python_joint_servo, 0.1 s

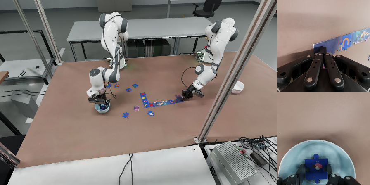R joints 6 37 -21 -110 22 143 -13, 601 -669 26, 0 0 -100, -25 -97 0, 44. L joints -20 56 -22 -87 -29 157 -6, 588 7 16, 1 -57 -82, 1 -82 57, 0. Camera 1492 -486 987, -73 9 -68, 12 99 0
right.servo_j([0.110, 0.649, -0.359, -1.923, 0.380, 2.494, -0.234])
right.gripper.move(0.044)
left.servo_j([-0.353, 0.975, -0.382, -1.519, -0.504, 2.738, -0.101])
left.gripper.move(0.000)

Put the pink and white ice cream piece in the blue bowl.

right.servo_j([0.106, 0.657, -0.359, -1.910, 0.381, 2.492, -0.233])
right.gripper.move(0.033)
left.servo_j([-0.357, 0.987, -0.380, -1.508, -0.503, 2.738, -0.103])
